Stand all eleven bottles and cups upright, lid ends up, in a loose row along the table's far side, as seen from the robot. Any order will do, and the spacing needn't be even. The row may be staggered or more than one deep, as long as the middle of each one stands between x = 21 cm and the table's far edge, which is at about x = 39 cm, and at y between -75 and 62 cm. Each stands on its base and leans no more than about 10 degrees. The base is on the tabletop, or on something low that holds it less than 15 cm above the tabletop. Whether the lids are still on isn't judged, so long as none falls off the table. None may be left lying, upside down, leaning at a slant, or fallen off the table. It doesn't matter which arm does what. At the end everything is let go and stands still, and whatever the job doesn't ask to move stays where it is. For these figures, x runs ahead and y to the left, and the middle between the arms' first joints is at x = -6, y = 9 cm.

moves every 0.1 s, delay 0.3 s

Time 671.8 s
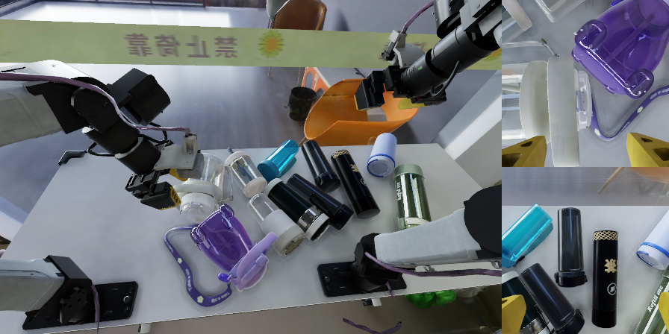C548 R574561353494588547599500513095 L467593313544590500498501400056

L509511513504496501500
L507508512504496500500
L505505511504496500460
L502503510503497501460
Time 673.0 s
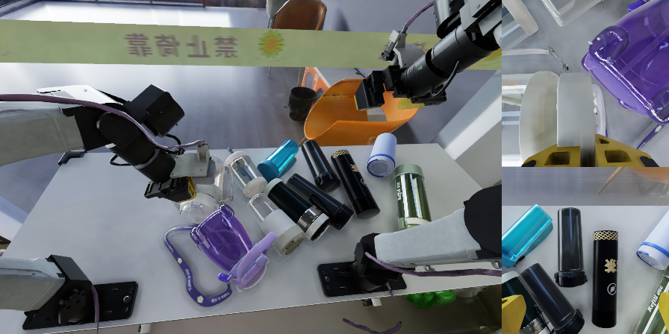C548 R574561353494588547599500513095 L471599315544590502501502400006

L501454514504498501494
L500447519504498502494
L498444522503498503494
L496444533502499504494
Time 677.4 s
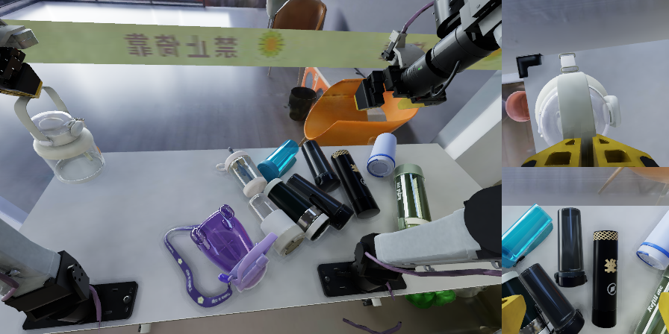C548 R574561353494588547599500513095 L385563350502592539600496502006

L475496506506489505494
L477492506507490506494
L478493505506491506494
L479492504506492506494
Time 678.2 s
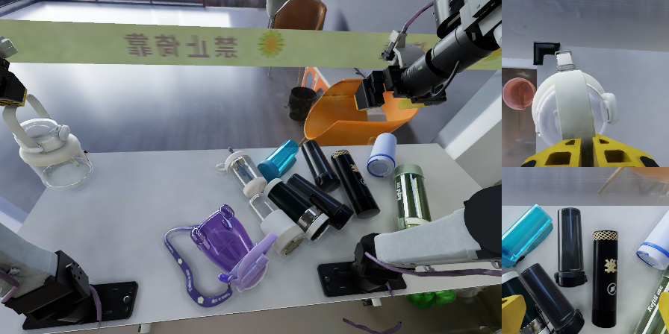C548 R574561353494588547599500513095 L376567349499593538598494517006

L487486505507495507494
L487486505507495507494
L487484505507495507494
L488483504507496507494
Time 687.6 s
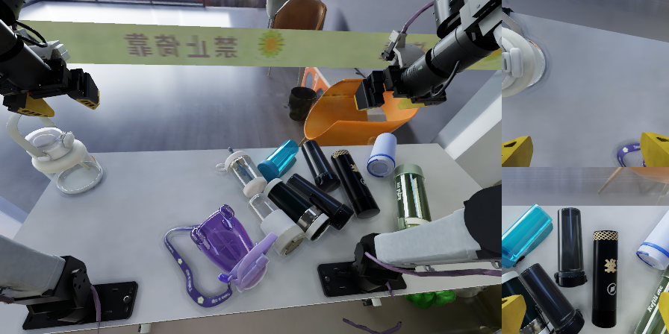C548 R574561353494588547599500513095 L409566343500595531595491528075

L529525505490498494500
L533525504490498493500
L541529505489499492500
L533526503490500494500
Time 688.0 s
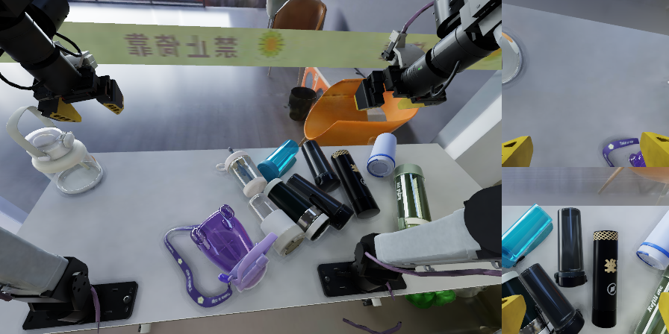C548 R574561353494588547599500513095 L419571346505596526596488527075

L532526503490499494518
L534526503491498494518
L542529503490499493510
L532526501490499494500
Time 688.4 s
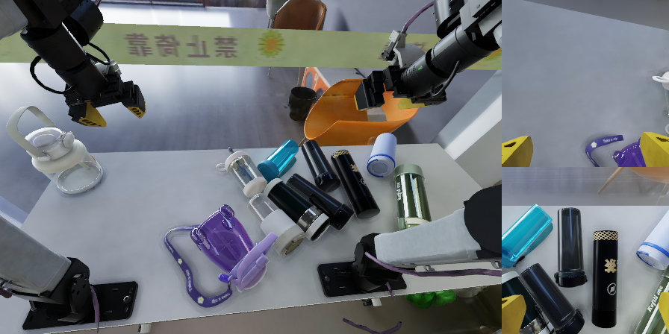C548 R574561353494588547599500513095 L429575348510597522595484526083

L532526501490497494500
L534526501490496494500
L541529501490497493500
L533526499491498495500
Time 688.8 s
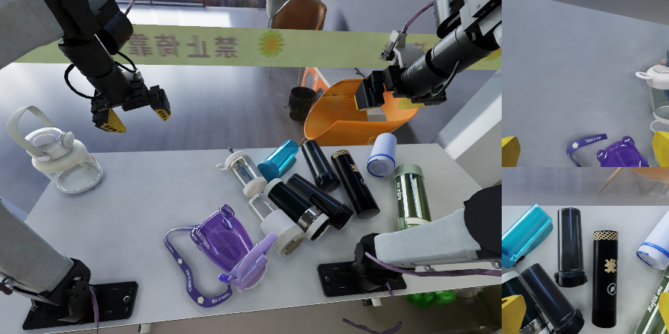C548 R574561353494588547599500513095 L440579351516597519594480526093

L533526500491497495500
L535526500491495494500
L542529501490495493500
L533525499491496495500
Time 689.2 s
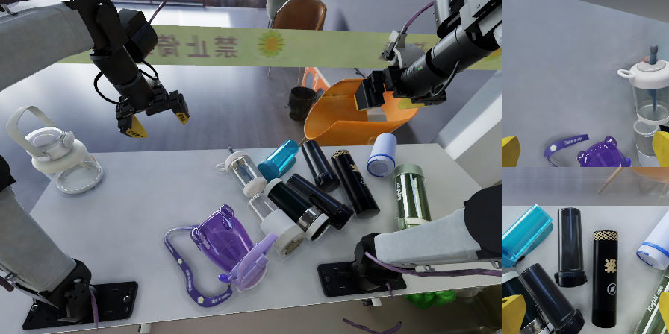C548 R574561353494588547599500513095 L451584352522596516592475528093

L532525499491495494500
L534525499492495494500
L542528499491495493500
L533527497491496495500
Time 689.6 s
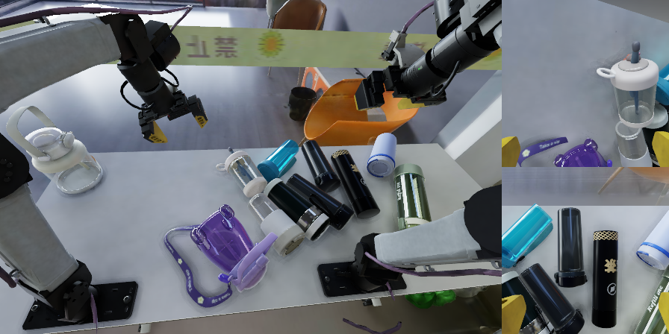C548 R574561353494588547599500513095 L461588354527595514590470531093

L533529497491495495500
L531527498491494495500
L532528498491494495500
L532529496491496495500
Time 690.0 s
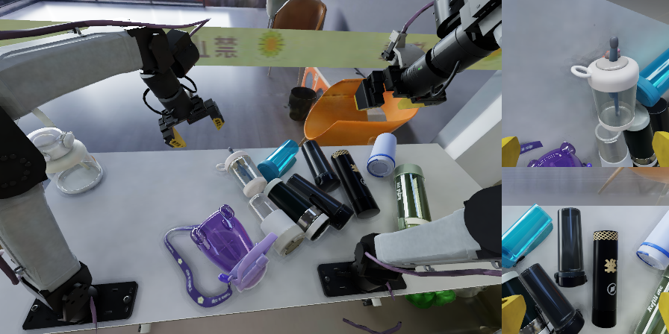C548 R574561353494588547599500513095 L472591355533594513587465535093

L522524495492497497500
L516523495493497498500
L514524494493497499500
L514526493492498499500
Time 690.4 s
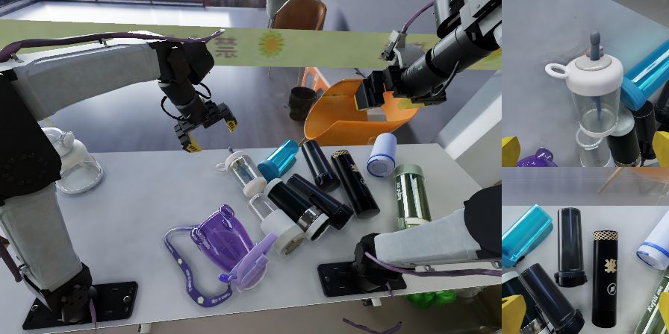C548 R574561353494588547599500513095 L481595356538592512583461539093

L513526493492499500500
L511525493492499500500
L510524492492499500500
L510524492492499500500
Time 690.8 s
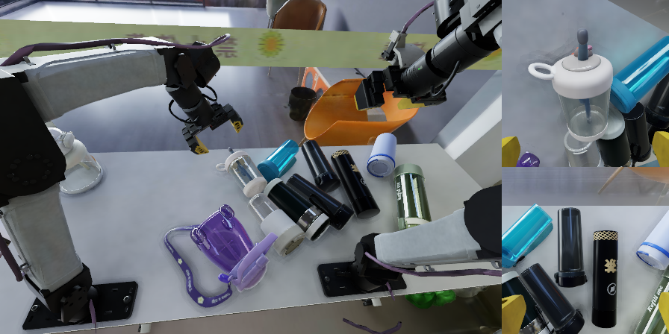C548 R574561353494588547599500513095 L484596357540591513581458541093

L510525491492499501500
L507524491492499501500
L504523490492500502500
L502521490493500502500
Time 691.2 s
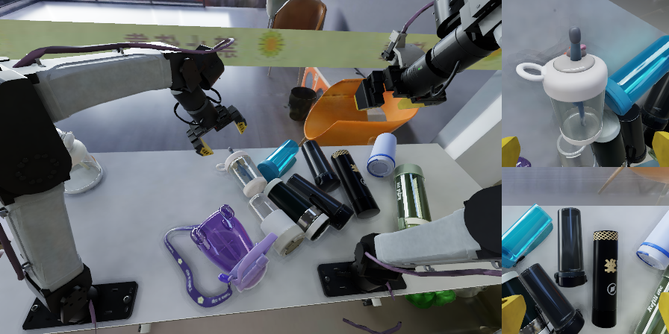C548 R574561353494588547599500513095 L487598358542590513580457542093

L502520490493500502500
L501520490493500502500
L501520490493501502500
L501519490493501502500
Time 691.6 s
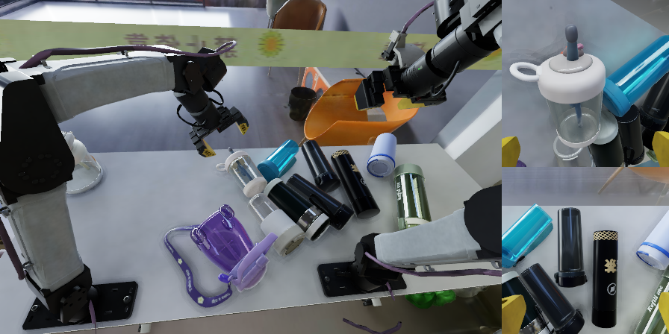C548 R574561353494588547599500513095 L488599358542590513579457543093

L501519490493501502500
L501519490493501503500
L501519490493501503500
L501519490493501503500
L501519490493501503500
L501519490493501503500
L500517490493500502500
L499512492495500502500
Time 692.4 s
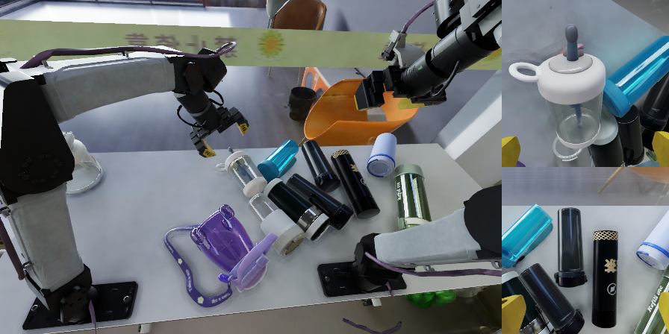C548 R574561353494588547599500513095 L488599357542590513579457543093

L498506494497500501500
L499502497
L499502497
L499502497
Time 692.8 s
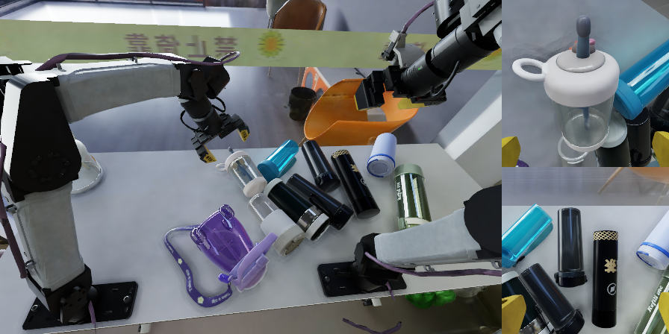C548 R574561353494588547599500513095 L488603356541591508580460544093

L499502497
L499502497
L499502497
L499502497
L499502497
L499501497
L499501498
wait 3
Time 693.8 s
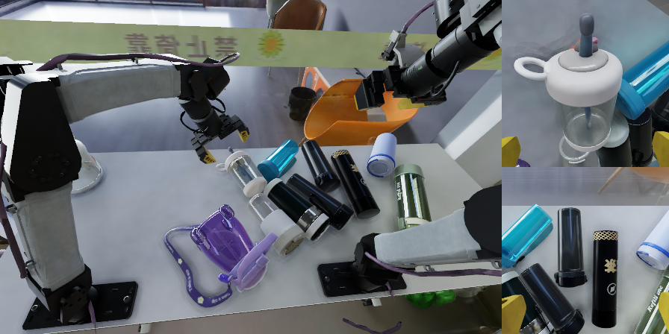C548 R574561353494588547599500513095 L488603355540591508581461544093

L508512498
L516525497499499500500
L520531498
L522536503
L522536509502498499500
L517526512503498499500
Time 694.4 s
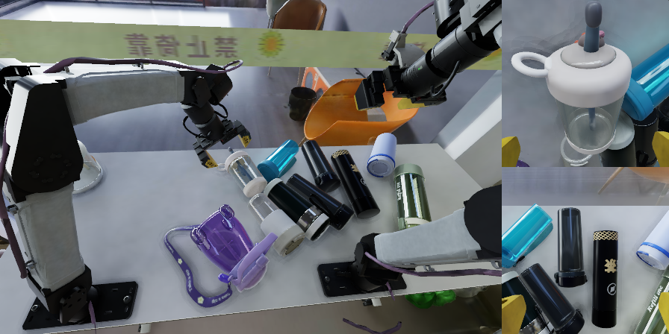C548 R574561353494588547599500513095 L491610352539592504581463545093

L515522513504498499500
L513519512504498499500
L511517511504498499500
L509517509504498499500
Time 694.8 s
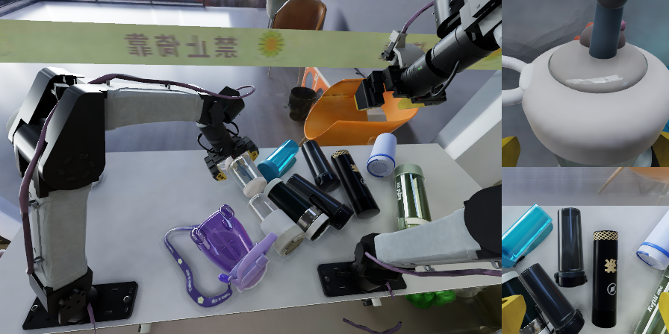C548 R574561353494588547599500513095 L497621352540592503581464545093

L506513508503498500500
L505509509503498500500
L504505509503499500460
L503503508504499500460
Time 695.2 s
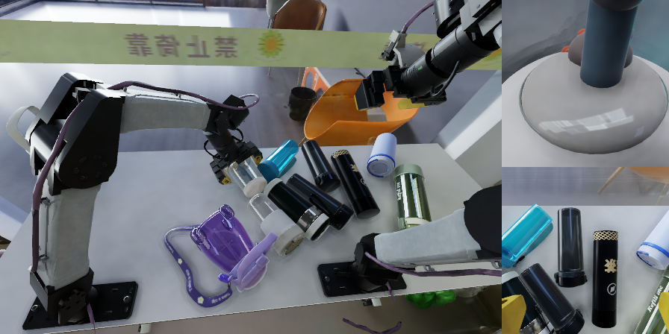C548 R574561353494588547599500513095 L499625353540591503581463546093

L501502507503499501460
L500502506502499501460
L500502506502499501460
L501489506503499500490
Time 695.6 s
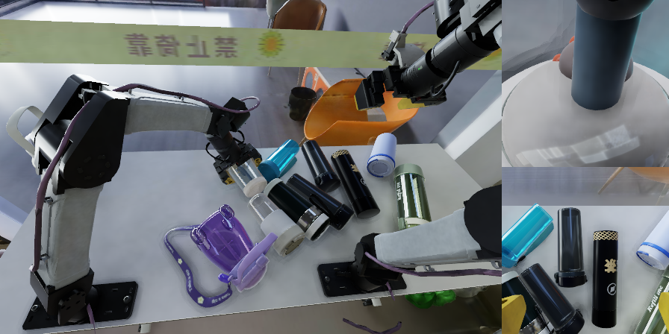C548 R574561353494588547599500513095 L500626354541591504580462546081

L501476507504499499490
L502464508504499499490
L503451510506499497490
L492442516513498499490
L480436520521496502490
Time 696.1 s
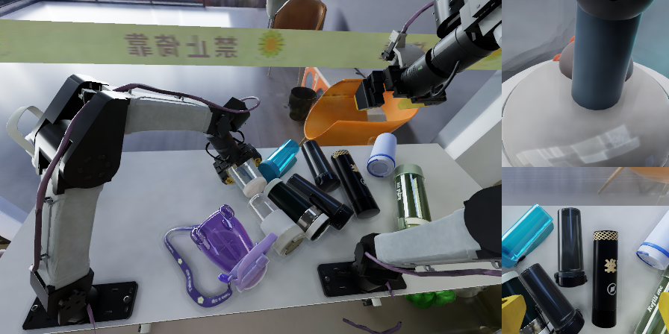C548 R574561353494588547599500513095 L499626353539592503581464546081

L466440522526494506490
L459446523529493508490
L466459523524494506490
L465468526524493508490
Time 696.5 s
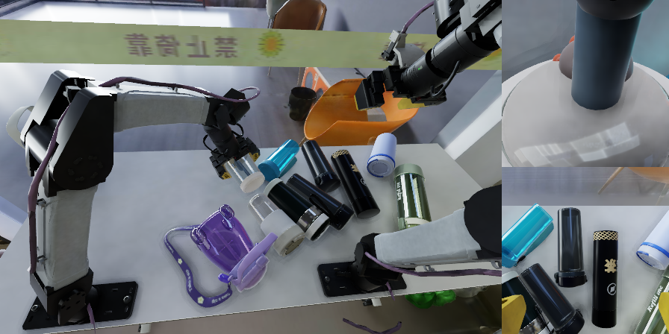C548 R574561353494588547599500513095 L495617354535593511582464545081

L463469529526492508490
L469468526524494506490
L466462528526493507490
L464458531529492508490
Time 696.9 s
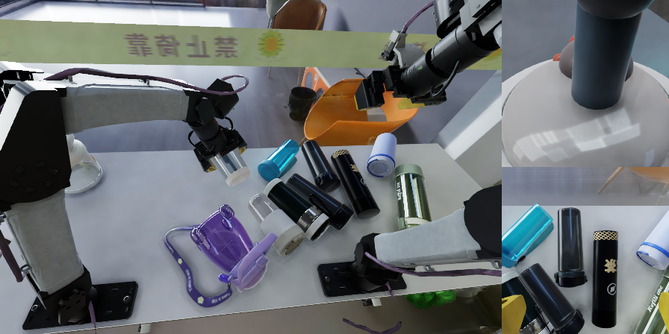C548 R574561353494588547599500513095 L483614355523594526584468545081

L468461529527493506490
L463461528527492508490
L460461530528491509490
L465462528526492508490
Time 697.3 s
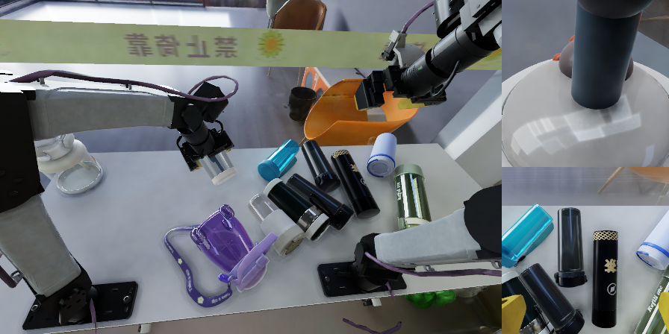C548 R574561353494588547599500513095 L473613357511592539585471544081

L462460529527491510490
L459458530529490511490
L465459528527491509490
L460457527528490511490
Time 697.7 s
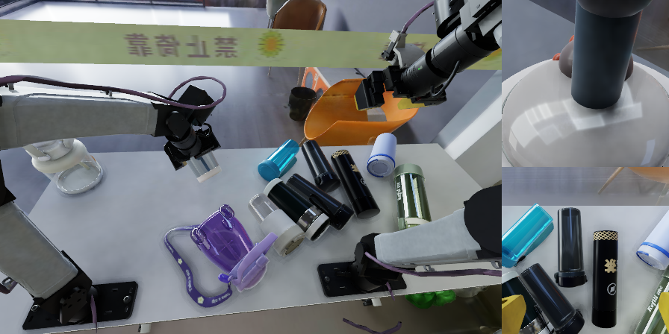C548 R574561353494588547599500513095 L462612359500587550585474545081

L457455529529489513490
L464456526527490510490
L460454527528488512490
L457452527529487514490
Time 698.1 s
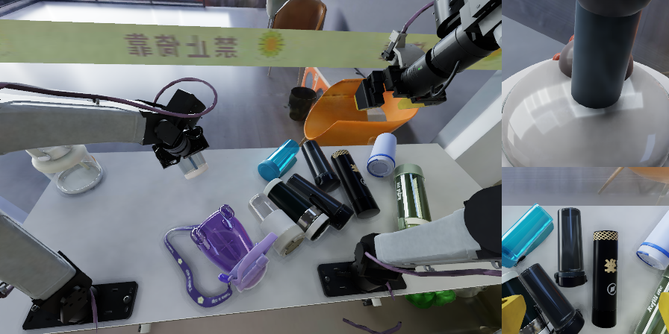C548 R574561353494588547599500513095 L452611361487579560586479547081

L465454524526489511490
L460453522526487513490
L458450522528486515490
L452449520529484518490
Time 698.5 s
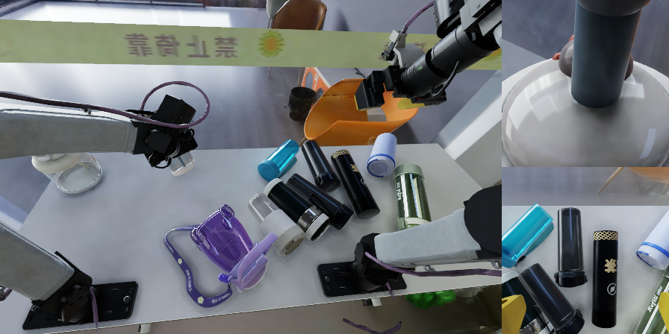C548 R574561353494588547599500513095 L441610364473569568585484550081

L448448518529481520490
L448447515529480520490
L449448511528479520490
L462453509524482515490
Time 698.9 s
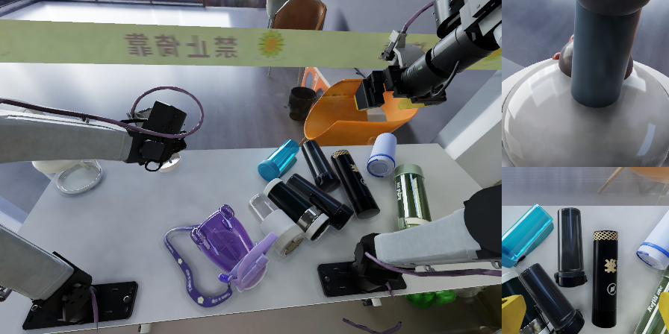C548 R574561353494588547599500513095 L430608366458555572583492555081

L465458505522482513490
L468462503520482512490
L467467499518482511490
L471468499516484509490
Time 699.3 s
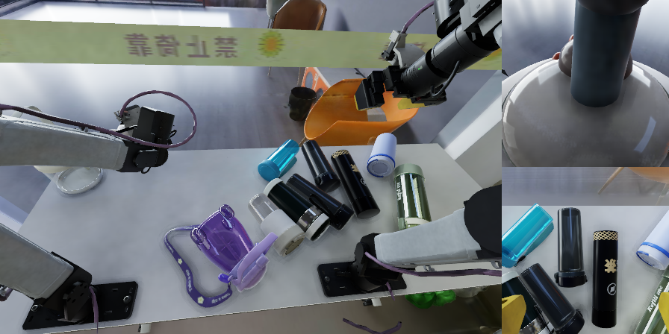C548 R574561353494588547599500513095 L420604368443537573578497563081

L476470498516485507490
L480472499515487506490
L482476498514487505490
L482478497513488505490
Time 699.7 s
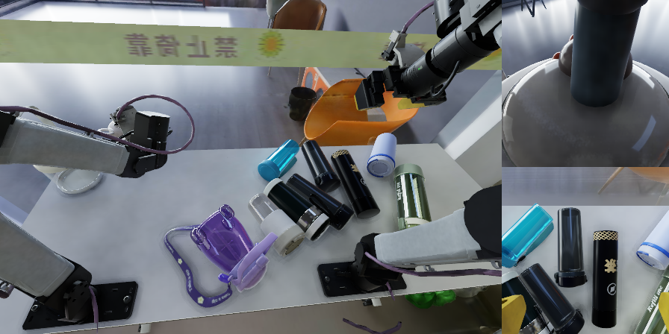C548 R574561353494588547599500513095 L413603367433528569572501569081

L482478497513488504490
L483479496513488504490
L483478497513488503490
L486478497513490502490
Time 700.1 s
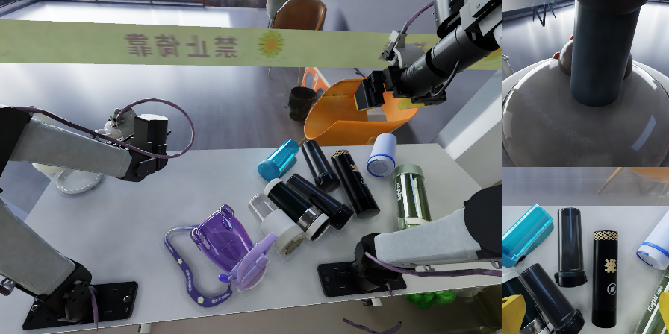C548 R574561353494588547599500513095 L411604367429523567569503572081

L488476498512491501490
L490476498512492501490
L491476499511492500490
L491477499511492500490
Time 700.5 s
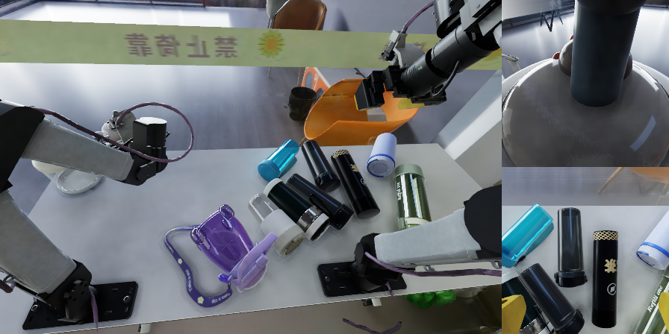C548 R574561353494588547599500513095 L409604366426520565566503575081

L491478499510493500490
L491478499510493500490
L491478499510493500490
L491478499510493500490
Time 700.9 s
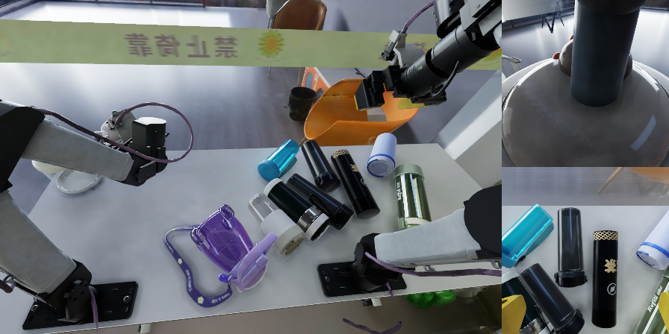C548 R574561353494588547599500513095 L408604366426519564566503575081

L491478499510493500490
L491478499510493500490
L491478499510493500490
L493479500510494500490
L495481501509495500490
L498485502507497499490
L500488502505499499490
L500490503504499499490
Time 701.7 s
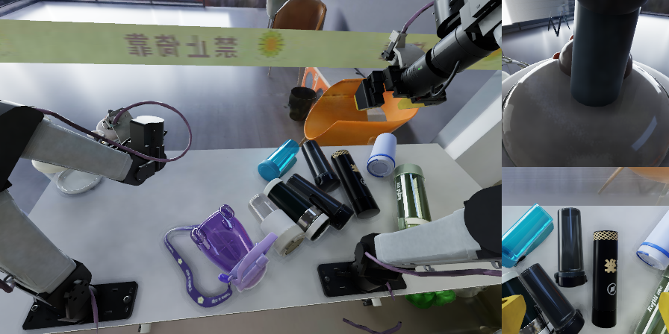C548 R574561353494588547599500513095 L406601365422515561562500578081

L501490503504500499490
L501490503504500499490
L501490503504500499490
L501490503504500499490
L501490503504500499490
L501490503504500499490
L501490503504500499490
L501491503504500499490
L501491503504500499490
L501492503503500499490
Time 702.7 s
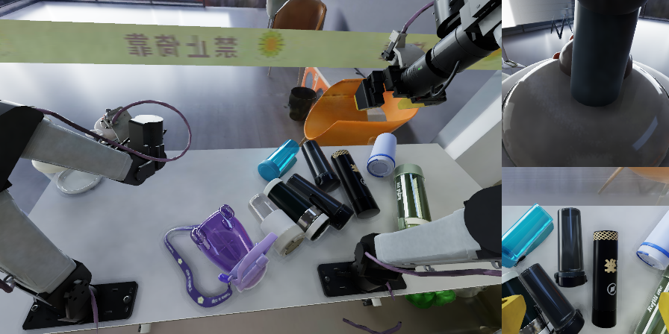C548 R574561353494588547599500513095 L406601365422515561561499579081

L501493502503500499490
L501493502
L501493502
L501498503500501496490
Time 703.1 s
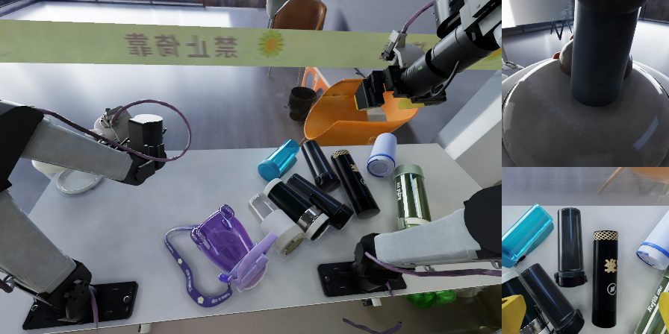C548 R574561353494588547599500513095 L406600365422514561561498579081

L501503504497501493490
L502507504495502491490
L503512503493503490490
L503520501493503492490
L503524500495503494490
L502523501497502496490
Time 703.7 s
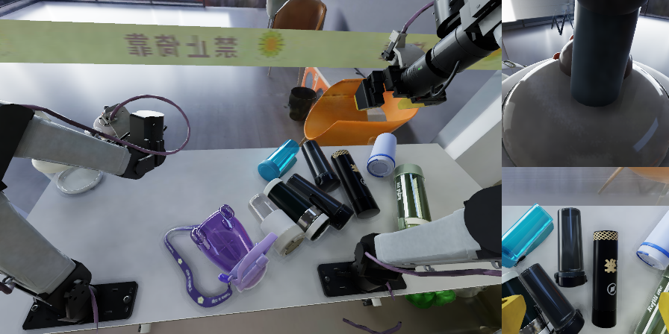C548 R574561353494588547599500513095 L406600366422519560561497579081

L502524501497502497490
L502527499496502498490
L502528497495502498490
L501523497495502498514
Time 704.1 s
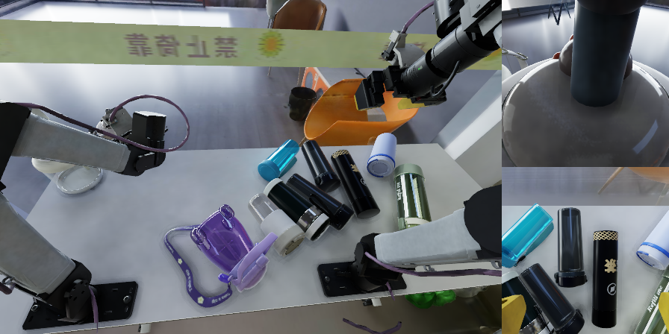C548 R574561353494588547599500513095 L406604367424524560562498579081

L501518498496502498514
L501514498497502498512
L501515497496501499500
L500516496495502500500
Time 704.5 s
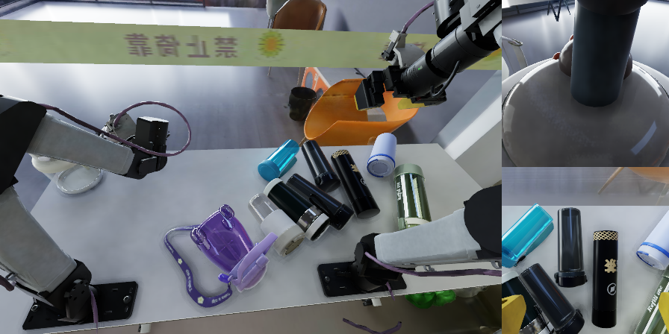C548 R574561353494588547599500513095 L407607367424525560562498578093

L500517496494502500500
L504519491492502500500
L508523486489502501500
L514521481489502501500
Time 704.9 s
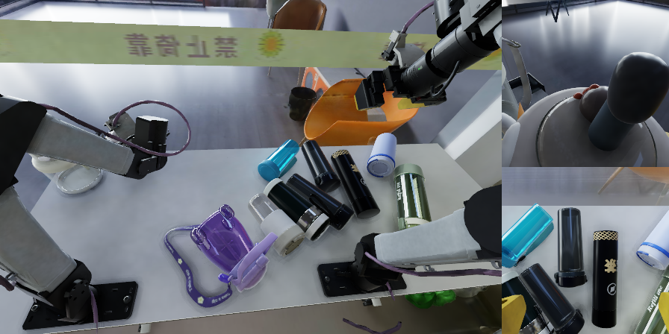C548 R574561353494588547599500513095 L407606367425524561562495578093

L518517477489502501500
L524511473490502501500
L525506470492501500500
L523498468490503499500
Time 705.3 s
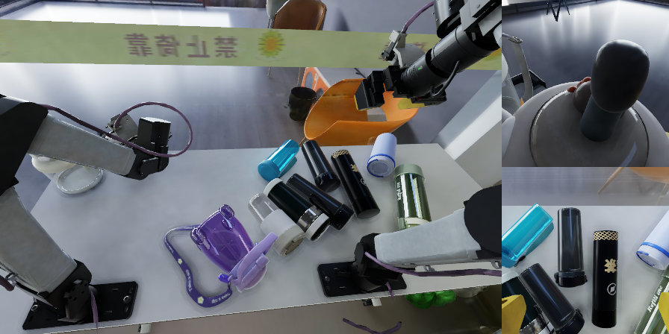C548 R574561353494588547599500513095 L410608365425525561562498578093

L518493466487505498500
R509507505499502499500 L506490463482508496500
R518514511499505499500 L499491462478511495500
R525524516497509497500 L494499464474514494500
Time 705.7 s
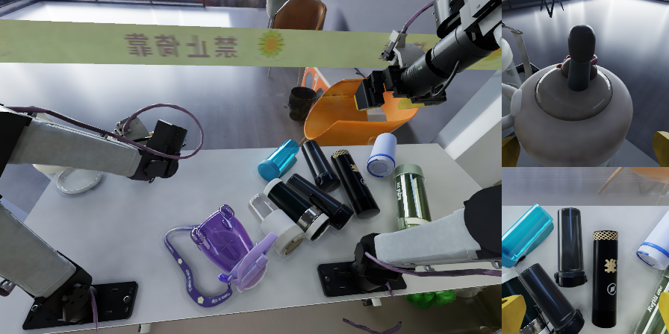C548 R574561353494588547599500513095 L419603359428528564565496576093

R530531520496513496500 L493506466472516494500
R526527519497512496500 L493516471472515496500
R529527520498515495500 L489518470471514496500
R531527520499516494500 L487518469471515496500
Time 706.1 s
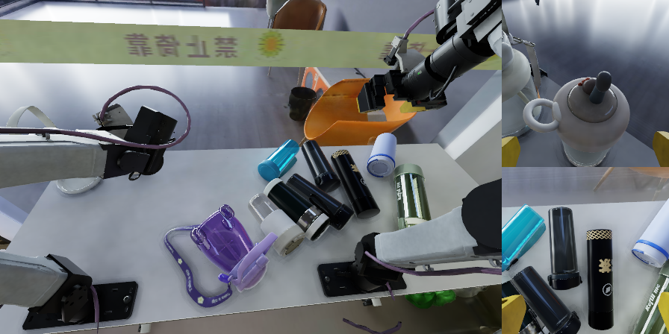C548 R579567355498590544600499506095 L418592351437538568572494569093

R531528519499516495500 L486515469472514495500
R532529520498516495500 L485509467474514494500
R533528520499517495500 L484506465474513492500
R533528520499516494500 L484505464474513491500
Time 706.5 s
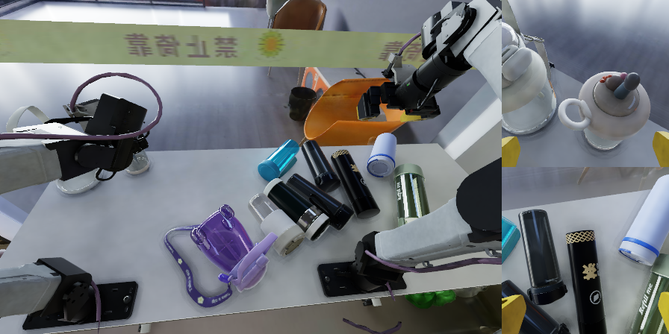C548 R587576360507591540600495494095 L411589344445550567577500564093

R534530519499517494500 L486505460474513490500
R535529518499517494500 L490507458474514489500
R535528518499518494500 L493508456474514488500
R535528517499518494500 L499509456475515487500
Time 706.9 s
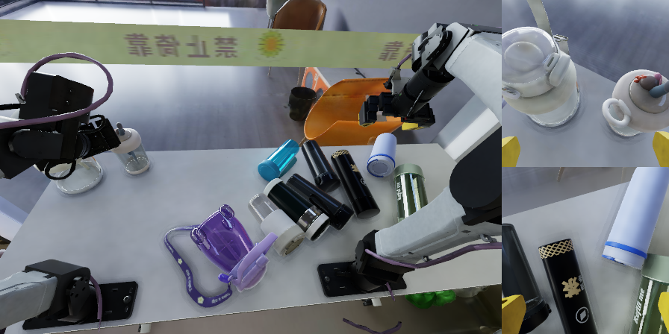C548 R596585365516592535597491480095 L401582337451561563580501561093

R532527515499517494500 L506510458476515486500
R529525512499516494500 L511512462478515485500
R525521509499514494500 L514513467480514485500
R521518507500511495500 L515513472483513487500
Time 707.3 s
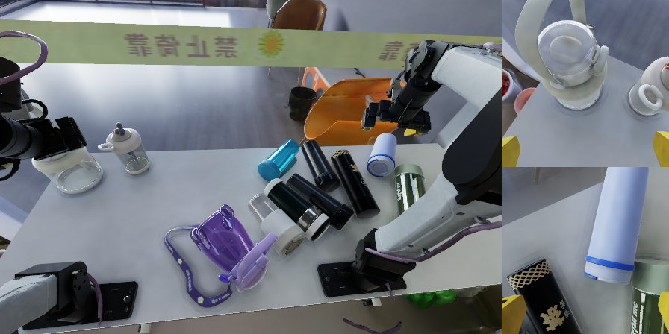C548 R606594371526592529592485464095 L393577325459573555583504556093

R517516505500509496500 L516513477486512488500
R515514503500507497500 L516513481488510489500
R513514502499506497500 L515511484490509489500
R512513501499505497500 L514510486491508490500
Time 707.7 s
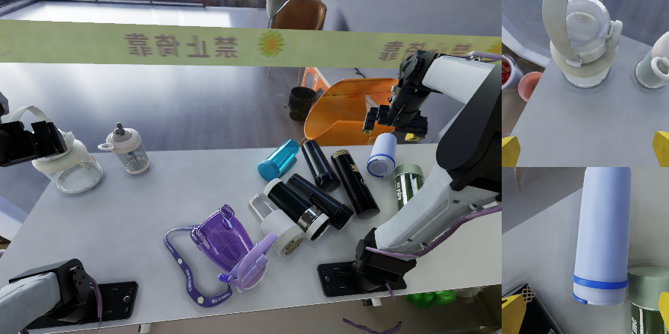C548 R610599373531591527588482457095 L392576319466580550586504551093

R511514501498505498500 L513508486492507490500
R511514500498505498500 L513509487492506490500
R510513500498505498500 L514509488492506490500
R508510499499504498500 L514510491493506491500
